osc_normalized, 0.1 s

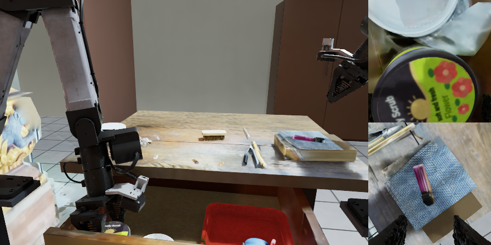R 285 -358 163, 26 41 -87, 84 -55 -1, 43. L 43 157 -103, -21 -19 -96, -98 8 20, 94. Camera -409 -67 287, 95 12 -29, 13 -99 0

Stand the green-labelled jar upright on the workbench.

[0.000, 0.000, 0.000, 0.000, 0.000, 0.000, 0.06, 0.016, 0.003, -0.002, 0.005, -0.062, 0.015, -1.00]
